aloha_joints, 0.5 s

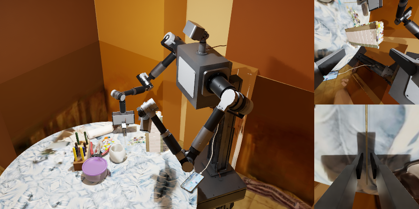R joints 129 -76 -125 -81 32 106 -46, 442 -231 13, 1 -1 -100, 98 -20 1, 12. L joints -125 -84 123 -116 -80 111 -49, 357 119 337, -36 -60 -72, -37 -62 70, 81. Camera 782 1414 1386, -28 -78 -56, -94 34 0
[-2.189, -1.458, 2.141, -2.021, -1.395, 1.945, -0.849, 0.99, 2.249, -1.321, -2.184, -1.420, 0.559, 1.857, -0.798, 0.15]

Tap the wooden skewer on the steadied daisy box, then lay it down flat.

[-2.190, -1.456, 2.143, -2.021, -1.396, 1.943, -0.849, 1.00, 2.257, -1.321, -2.175, -1.440, 0.563, 1.887, -0.795, 0.23]
